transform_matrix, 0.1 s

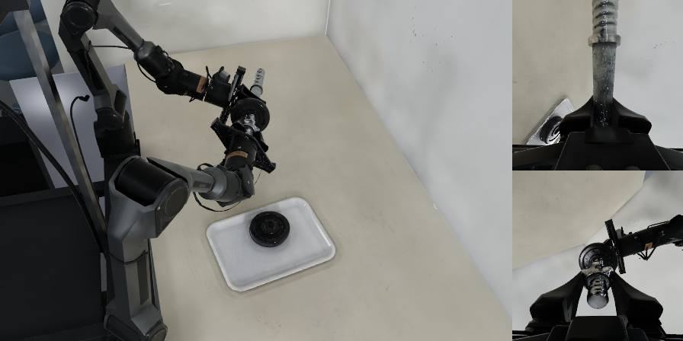R 293 85 222, 35 91 -21, -67 40 62, 46. L 346 192 191, 88 -36 -32, 37 7 93, 22. Camera 98 -745 994, 17 66 -73, 97 -25 0
right matrix: -0.653 -0.672 0.349 0.293 0.074 0.402 0.913 0.085 -0.754 0.622 -0.212 0.222; gripper: 0.046
left matrix: 0.309 0.367 0.877 0.346 0.930 0.075 -0.359 0.192 -0.197 0.927 -0.318 0.191; gripper: 0.022

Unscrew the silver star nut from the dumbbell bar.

right matrix: -0.601 -0.716 0.355 0.293 0.040 0.416 0.908 0.085 -0.798 0.560 -0.222 0.221; gripper: 0.040
left matrix: 0.309 0.367 0.877 0.346 0.930 0.075 -0.360 0.191 -0.198 0.927 -0.318 0.191; gripper: 0.000
